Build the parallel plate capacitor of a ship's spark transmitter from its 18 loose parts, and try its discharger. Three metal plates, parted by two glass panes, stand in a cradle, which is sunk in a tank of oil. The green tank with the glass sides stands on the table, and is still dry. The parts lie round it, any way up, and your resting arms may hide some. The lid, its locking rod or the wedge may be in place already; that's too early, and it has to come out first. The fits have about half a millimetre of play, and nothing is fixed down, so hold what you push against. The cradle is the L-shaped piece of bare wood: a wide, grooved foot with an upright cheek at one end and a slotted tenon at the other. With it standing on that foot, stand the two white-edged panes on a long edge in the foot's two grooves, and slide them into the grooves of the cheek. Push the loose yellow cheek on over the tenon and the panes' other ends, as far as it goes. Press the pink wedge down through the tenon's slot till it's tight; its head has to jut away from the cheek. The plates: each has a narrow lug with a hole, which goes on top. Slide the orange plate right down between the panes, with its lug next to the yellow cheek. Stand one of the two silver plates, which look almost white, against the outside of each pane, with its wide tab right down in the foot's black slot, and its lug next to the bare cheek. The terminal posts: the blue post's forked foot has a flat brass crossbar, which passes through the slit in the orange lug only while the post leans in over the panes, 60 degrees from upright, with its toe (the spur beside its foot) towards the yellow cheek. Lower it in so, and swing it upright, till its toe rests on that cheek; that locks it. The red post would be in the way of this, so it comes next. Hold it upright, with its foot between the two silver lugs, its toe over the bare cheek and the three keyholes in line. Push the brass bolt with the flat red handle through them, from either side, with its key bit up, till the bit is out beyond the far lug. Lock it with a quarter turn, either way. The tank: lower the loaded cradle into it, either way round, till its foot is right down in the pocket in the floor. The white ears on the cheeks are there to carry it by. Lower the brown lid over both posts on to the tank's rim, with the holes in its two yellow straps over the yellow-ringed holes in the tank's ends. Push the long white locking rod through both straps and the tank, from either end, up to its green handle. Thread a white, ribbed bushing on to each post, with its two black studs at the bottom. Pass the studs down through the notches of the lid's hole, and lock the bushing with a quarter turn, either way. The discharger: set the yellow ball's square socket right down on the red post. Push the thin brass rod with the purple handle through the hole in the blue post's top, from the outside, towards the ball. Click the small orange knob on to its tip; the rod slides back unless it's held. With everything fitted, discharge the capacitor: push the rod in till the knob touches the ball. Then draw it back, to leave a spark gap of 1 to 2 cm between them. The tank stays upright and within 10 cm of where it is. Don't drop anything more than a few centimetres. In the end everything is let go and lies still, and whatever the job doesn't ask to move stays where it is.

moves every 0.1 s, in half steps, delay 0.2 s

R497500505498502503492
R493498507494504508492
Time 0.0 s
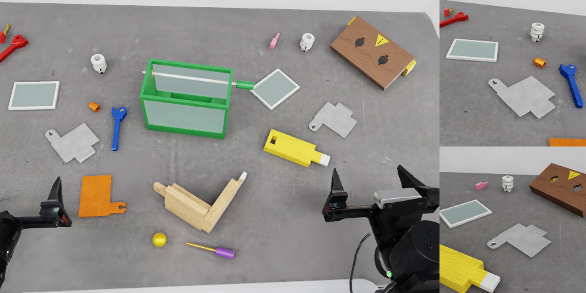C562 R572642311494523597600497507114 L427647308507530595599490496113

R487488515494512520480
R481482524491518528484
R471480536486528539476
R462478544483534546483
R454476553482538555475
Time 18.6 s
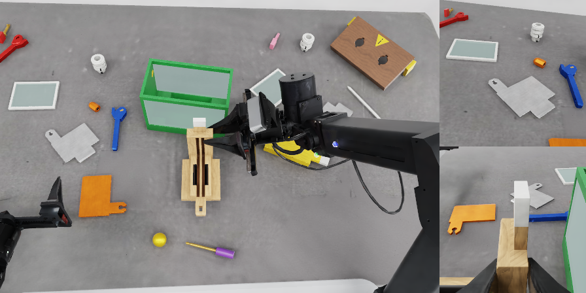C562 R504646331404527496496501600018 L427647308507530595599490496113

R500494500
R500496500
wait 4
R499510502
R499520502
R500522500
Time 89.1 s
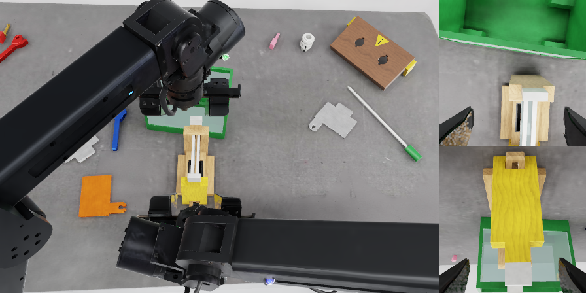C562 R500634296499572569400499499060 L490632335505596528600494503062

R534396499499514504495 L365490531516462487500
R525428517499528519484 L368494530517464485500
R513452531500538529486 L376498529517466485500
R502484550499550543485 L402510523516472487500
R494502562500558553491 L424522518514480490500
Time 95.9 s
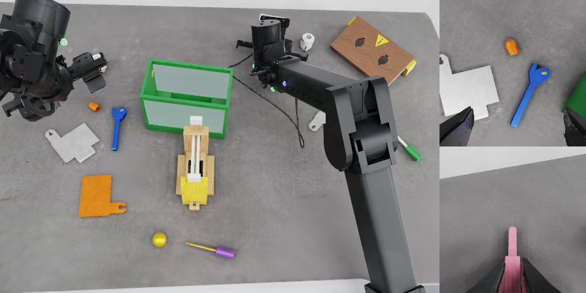C562 R542670413521549584597500475009 L445636345502589546588477541062

hold
hold
R498494499 L502504497495494497500
R499486497 L506506492488490492500
R508460498499500497492 L512512479477478484508
R516432501505502493492 L516518470469466479508
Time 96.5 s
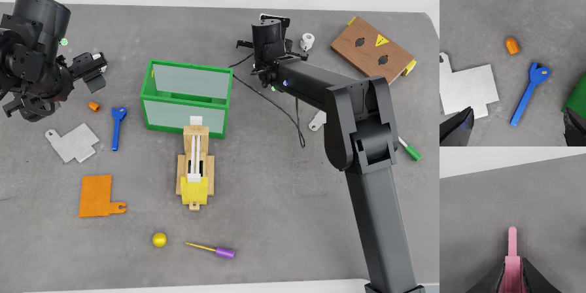C562 R542670413520551584597500477009 L445636344503590543587476544062

R529396503508502488492 L521524456460454473500
R542378502510502482492 L523524448453446470500
R559368495509504477492 L526524445448442467500
R564366488508504474492 L526526445448440467500
R565366479506504473492 L527524443447440468500
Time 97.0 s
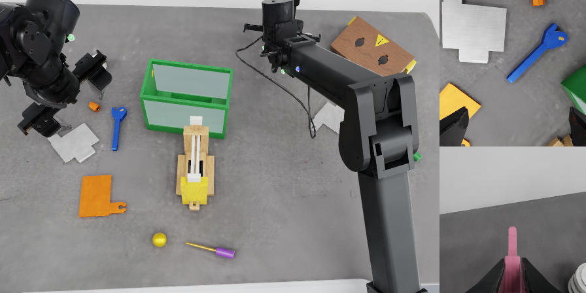C562 R547649413523547586597493478010 L450640337513598516560479577070

R564368474506504473492 L530520445447440468500
R566370468506506473492 L530520445446440465500
R566372463505506472492 L530520445446440465500
R565376455504506473492 L530520445445442467500
R564378449504506473492 L532518447445442467500
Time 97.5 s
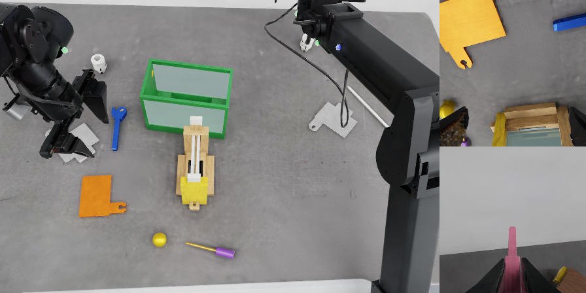C562 R561619407532538587594476476010 L456646326538592490515505599070

R564380442504508473492 L532518449446442465500
R565382438503508471492 L533516455446442465500
R565386430502508472492 L530510463453448470500
R564388425502508472492 L525506466458454473500
R561392418502510472492 L519500476468466480500
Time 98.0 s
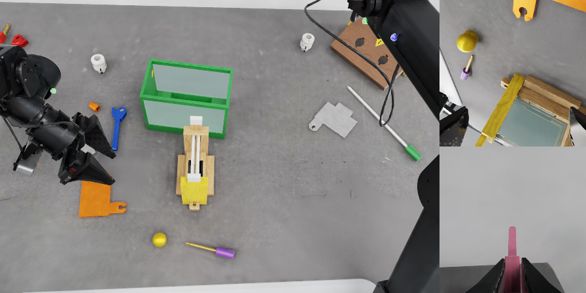C562 R574592394541529587587458473010 L462652315567571480478545587070

R560394413500510471492 L514498483476476486500
R557400406499512473492 L508498488487488491500
R558404401499512473492 L503496492492494494500
R554410396499512473492 L502496494494496498500
R552414392496512473492 L503496492494498498500
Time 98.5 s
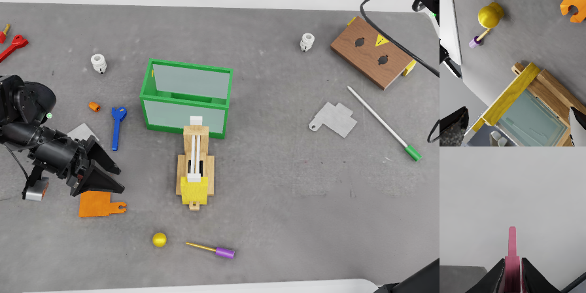C562 R587569374550519584575441469010 L464653312577562483470558576070

R538424398495510475492 L503496492494498498500
R526436406497508476492 L503496492494500498500
R490460440495496479492 L502496494494500498500
R461480468492488483492 L501498496
R419504505490474486492
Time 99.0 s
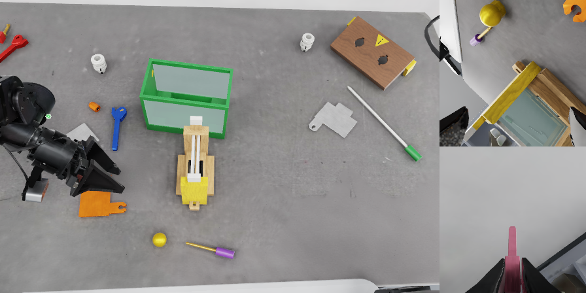C562 R594554353556512582561428468010 L464653312577561482470560574070

R395518525489466488492
R379522528491462492492
R374524525491462492492
R371520516494462491492
R372520509494464491492
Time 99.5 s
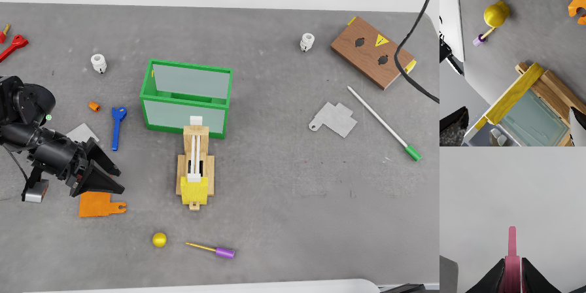C562 R568560357532518593560420495010 L464653312578560482470560574070

R370518498497464491492
R370518491498464492492
R372514482498462492492
R373516476498464492492
R374516465498464492492
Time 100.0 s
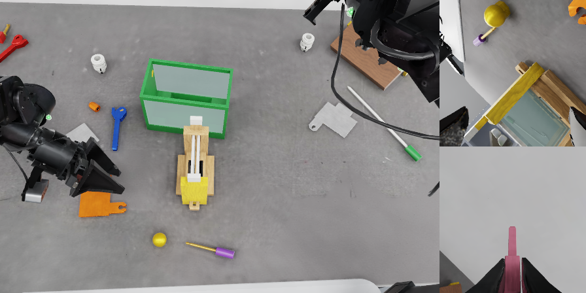C562 R536568355502524597550416520010 L464653312578560482470560574070

R376518458498464492492
R379516451500464493492
R382518446501464491492
R385516438503464492492
R388514430503464492492
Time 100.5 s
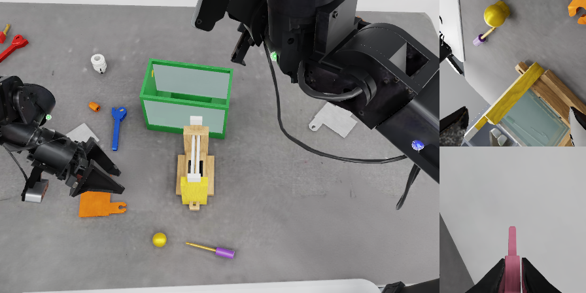C562 R504576342471530591531413538010 L464653312578560482470560574070

R435502458502478497492
R480492486503494502492
R507486505505504503492
R507484505505504503492
R506484502504504505492
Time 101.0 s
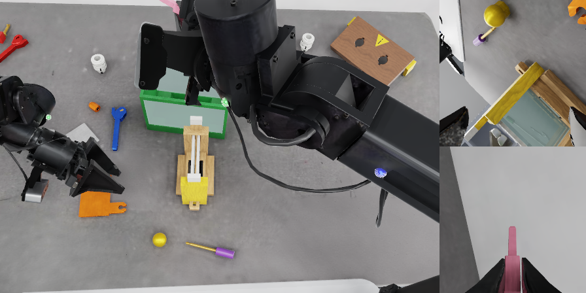C562 R492579334459532585521412543010 L464653312578560482470560574070

R506484502504504505492
R505486503
R504490501
R503494499
hold
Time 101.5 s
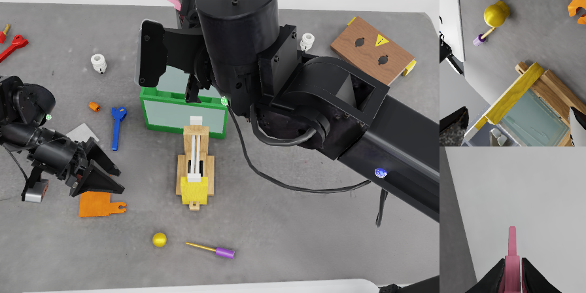C562 R492578335460530586523412541010 L464653312578560482470560574070

hold
R458512466499484494492 L502500501
R417524431498470492492 L501500498
R395534406499460487492 L501500498
R397538403500460486492
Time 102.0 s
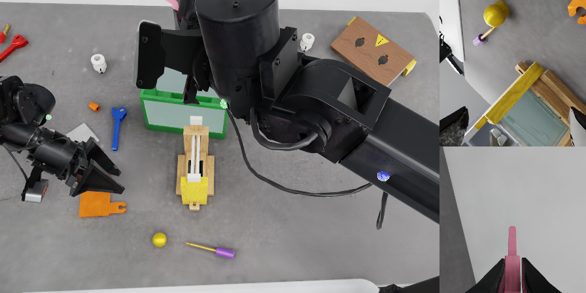C562 R487578329454530583519412543010 L464653312578560482470560574070

R408534398502462487492
R411532393503462488492
R418532386503460488492
R423534382503460488492
R433532379503462488492
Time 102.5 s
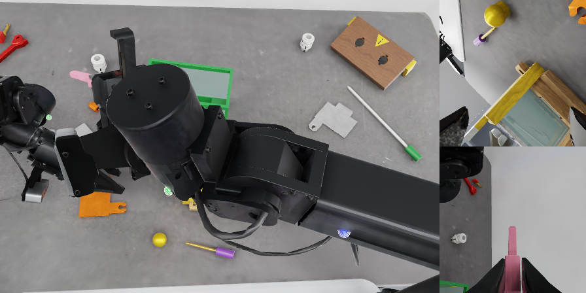C562 R466586304433535566497410544010 L464653311578560482470561574070

R438534375503462488492
R447534372505462489492
R452534368506460487492
R461534366507460490492
R467534364507462490492
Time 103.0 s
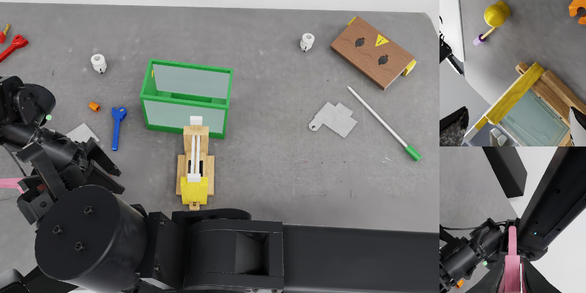C562 R454592274419539544477410538010 L464653311578560482470560574070

R476532362507462490492
R481532361507462490492
R490534362508462491492
R498536361508462491492
R506534361510460492492
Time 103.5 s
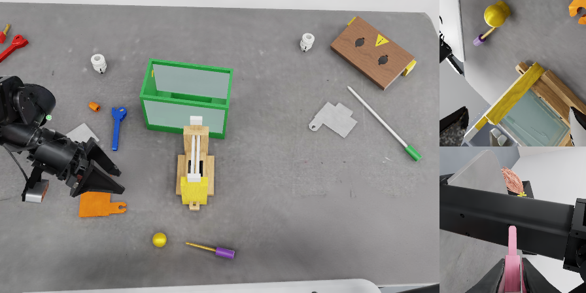C562 R450599243412543520462411524010 L464653311578560482470560574070

R511534360510460492492
R518536379511466491492
R521540395511470491492
R516550452516480487492
R509560497520490482492
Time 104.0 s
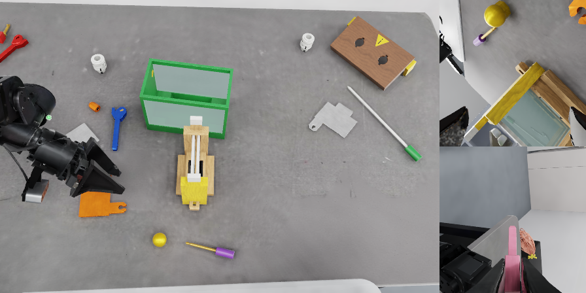C562 R454606214412547499453412506010 L464653311578560482470560574070

R502568557526502476492
R502576596528510473492
R508578622530516470492
R516576622530516467492
R524574621527514465492
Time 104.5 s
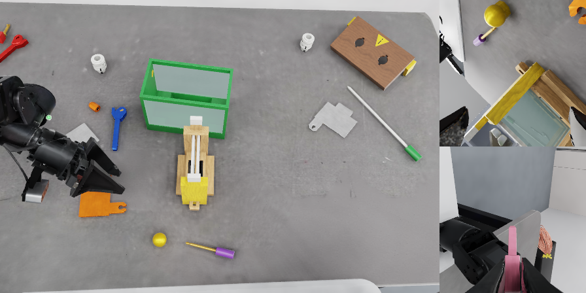C562 R455619227421560510439421493010 L464653311578560482470560574070

R533574617525512464492
R542574619523512463492
R551570617523512460492
R560568614521512459492
R568566610518510456492
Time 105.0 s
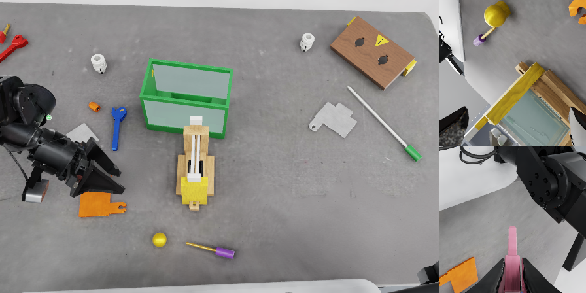C562 R461633256442574533420441491010 L464653311578560482470560574070

R577562606514510454492
R584560604512510455492
R596558597510508454492
R602554592508508450492
R601548579504506452492
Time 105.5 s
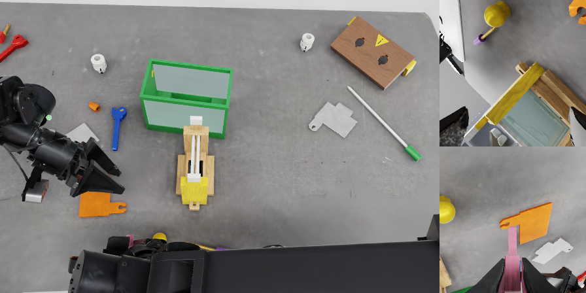C562 R477645282471584547405469497010 L464653311578560482470560574070

R600546571502506455492
R581544551499504463492
R562538537499502470492
R536528518496498481492
R522520507496496488492
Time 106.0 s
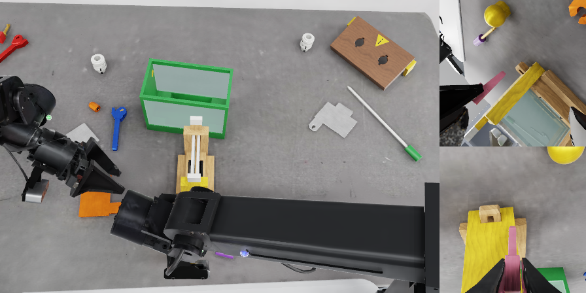C562 R495653299498586550400496504010 L464653311578560482470560574070

R513514499497496491492
R509510497497496493492
R508510496497496493492
R508508496497496493492
R509506494497498493492
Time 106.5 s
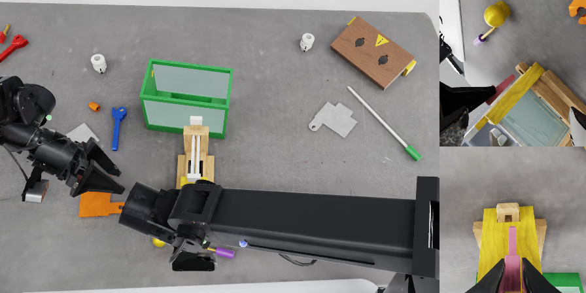C562 R496655301501586550400499504010 L464653311578560482470560574070

R509506494497498493492
R508506496496498495492
R505504496
R502504497
hold
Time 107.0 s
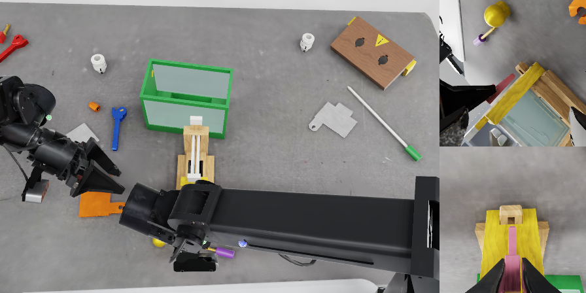C562 R497655300502587549400500503010 L464653311578560482470560574070

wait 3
R501502503
R499504504503498499492
R500508507
R498508511504498501492
R498504511
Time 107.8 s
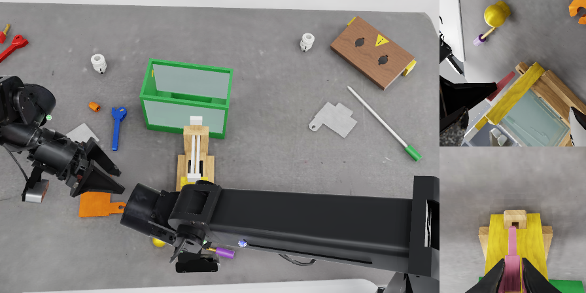C562 R498657300502587549400502502010 L464653311578560482470560574070

R497500508
R499500504
R499502504
R499506504
R499508504
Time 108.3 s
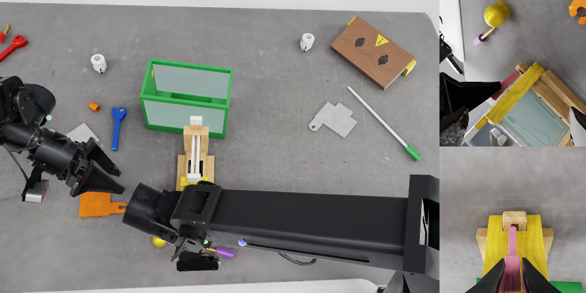C562 R498658301502587550400502501010 L464653311578560482470560574070

R499510504
R498514503
R497516501
R497516501
R498512499
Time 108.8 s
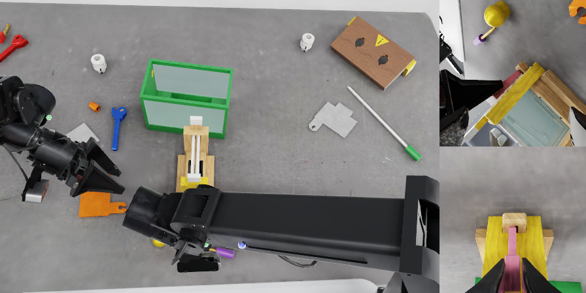C562 R497659301502586552400501501010 L464653311578560482470560574070

hold
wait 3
R504508498498500499492
R506516495498500496492
R508518491496498495492
R510520490495498494492
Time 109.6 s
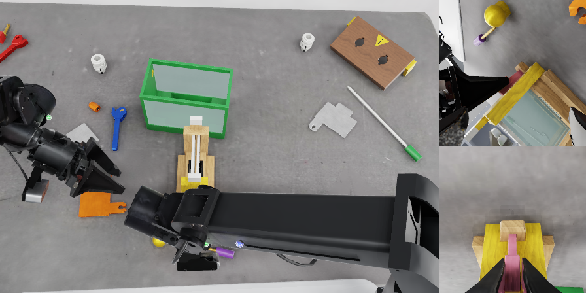C562 R497661302502586551400501501010 L464653311578560482470560574070

R510520490492498494492
R512524486490500493492
R514528483490498493492
R514528483490498493492
R514532480487498491492
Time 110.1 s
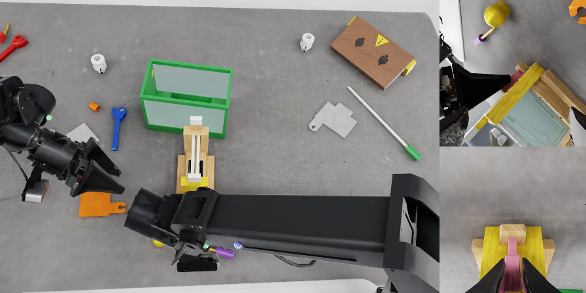C562 R497662302502585552400502500010 L464653311578560482470560574070

R515534479486498493492
R516534480486498493492
R511532481487500494492
R511530481487500494492
R514530480485500494492
R514530480486500495492
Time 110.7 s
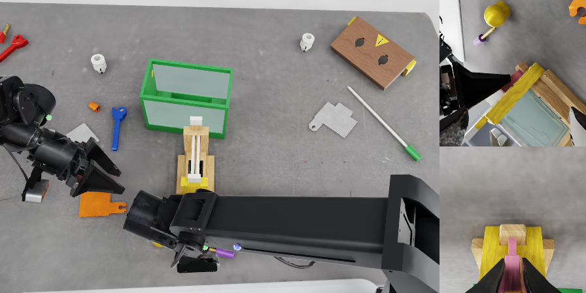C562 R497662301503585553400503500010 L464653311578560482470560574070

R514532480485500494492
R511530481485500494492
R514532480485500494492
R515532479485500494492
R514532480486500495492
R507516490492500497492
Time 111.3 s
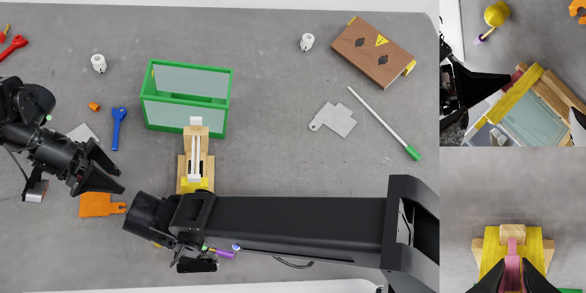C562 R497662301503585553400503500010 L464653311578560482470560574070

R500500500500500500492
R504504498499500497514
R507506497499500497511
R507506497498500496507
hold
hold
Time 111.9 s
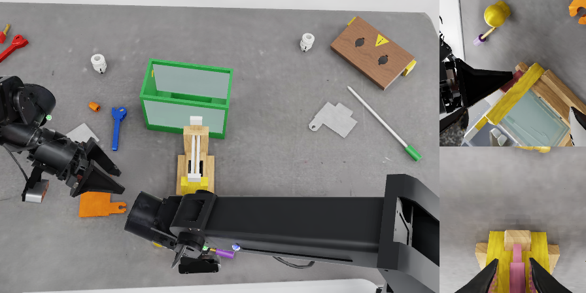C562 R498663301504585552400505500019 L464653311578560482470560574070

hold
R501494496 L492502502507504507508
R500492490 L484506501513510513508
R500480476 L467514502527522528520
R498468464 L454518503539530539517
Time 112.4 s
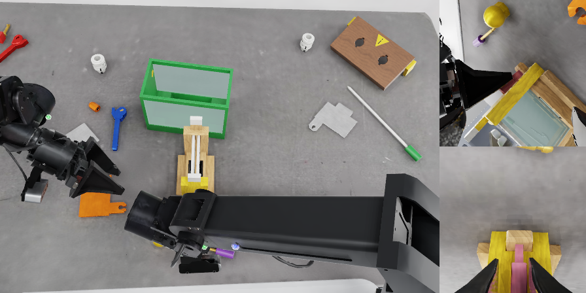C562 R498663301505586551400506500019 L463653312575563482470557576077

R499464466 L439522504548538550522
R502472472 L430524510554542556515
R505482486 L430524510552542555507
R502490497 L435522514548538550500
R499494502 L450516512536528537500
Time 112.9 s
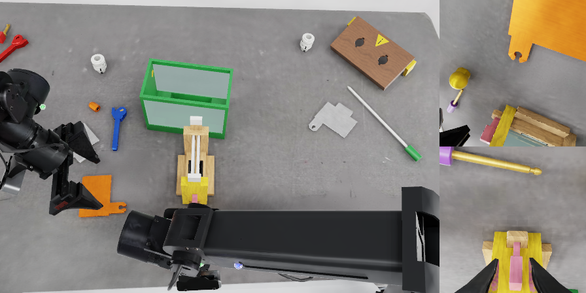C562 R498658293505586551400506500019 L451656312544590494481516597107

R499494502 L464510514525520527500
R499494502 L480504511516512516500
R501494503 L489502509509506508500
R499496502 L493502507504502505500
L493502507504502505500
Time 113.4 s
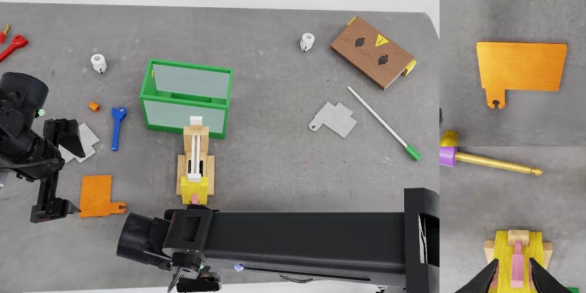C562 R498657294505586552400506500019 L445658313528596505493497600107

L493502507
L495502507
L497500505
hold
hold
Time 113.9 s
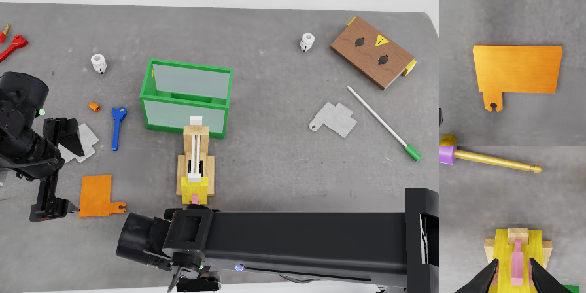C562 R498657294505585552400505501019 L445658313526596506494496600107

hold
hold
L503512502
L506522502
L513542499
L516550499
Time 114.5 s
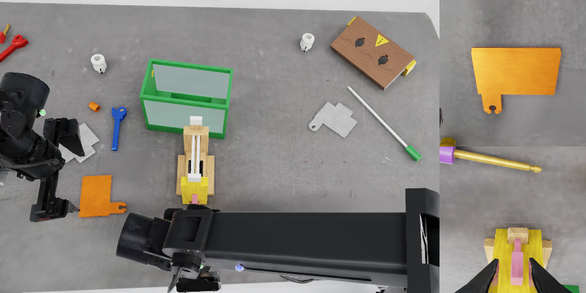C562 R498657294505585552400505501019 L445660314526596506495495600107

L512536501
L509528504
L509530504
L507532500
L504520501
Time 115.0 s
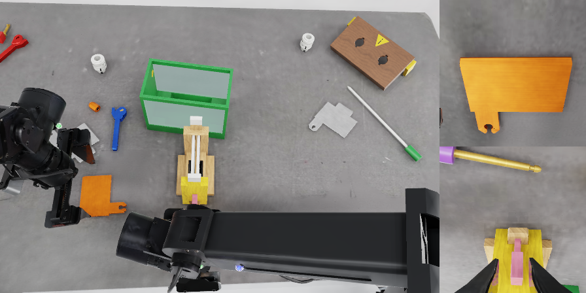C562 R498657294505585552400505501019 L448669313526596506495495600107

L504514501
L506516499
L506518499
L503516499
L503516499
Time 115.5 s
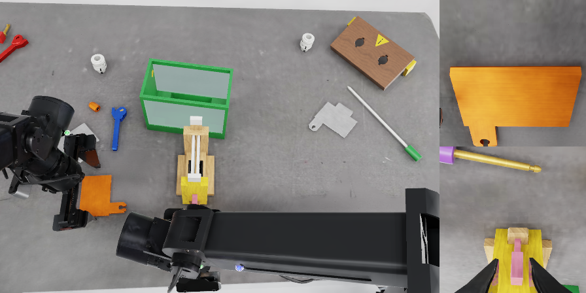C562 R498657294505585552400505501019 L449673313526596506495495600107

L503516499
L503510499
L502508497
L502508497
L502508497
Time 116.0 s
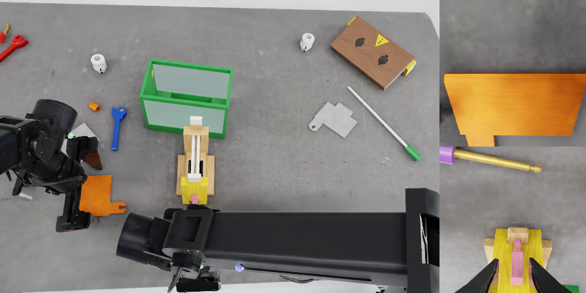C562 R498657294505585552400505501019 L449675314526596506494495600107

L501508496
L499508497
L499508497
L502508497
L502506497
L499504497
L499504497497500501460
L501504496497500501460
L501504498499500502460
L499506497499500502460
L499506497499500502460
L498504499499498502460
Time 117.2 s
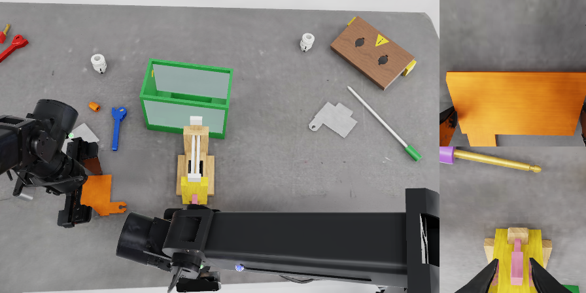C562 R498657294505585552400505501019 L449675313526596506495496600085

L498504499
L498504499
L498504499
L498504499
L498504499
L498504499
L498504499
L498504499
R500486500498498503500 L498498499
R497472501495496507500 L498490499
R493444503491490513500 L507466497500498493490
R492426502486486517500 L518442498502498482490
R491398503483482522500 L537414496507494466490
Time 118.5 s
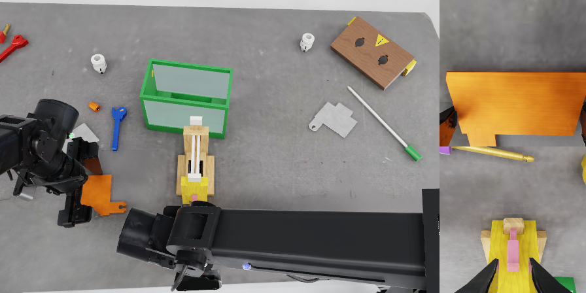C562 R497651294499586550400499498019 L449673313526596506495495600085

R490384500479478524500 L553398490508492452490
R491376499477474526500 L567384488510490439490
R492378497479472524500 L574376488511488430490
R492378494479472524500 L576370489512488426490
R492378494477474526500 L576370492513488424490
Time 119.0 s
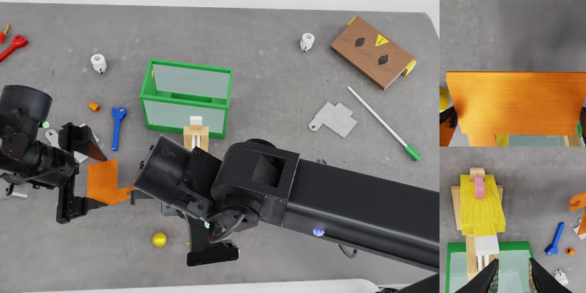C562 R495621297472589536404475485019 L460650312557580517485490598085

R495394494480476522500 L572374491514490427490
R496414492483478518500 L567376490513492431490
R497448491488482511500 L556390490509496441490
R498466489490486508500 L546404490508500450490
R498488492493492503500 L531430490505502465490
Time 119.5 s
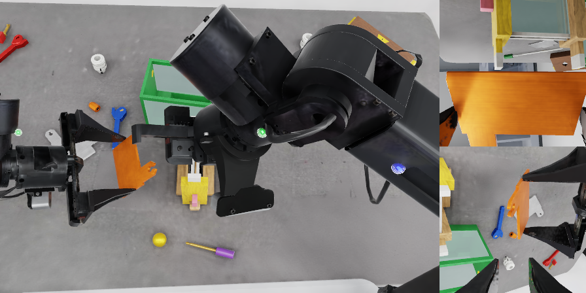C562 R495595299450584520414455476019 L474624309586540531470491595085

R499502494494496501500 L521446490505502475490
R498506496 L513466492503502485490
R497504498 L507478493503504492490
R497502498 L505484493503504495490
R497504498 L503486495505504496490
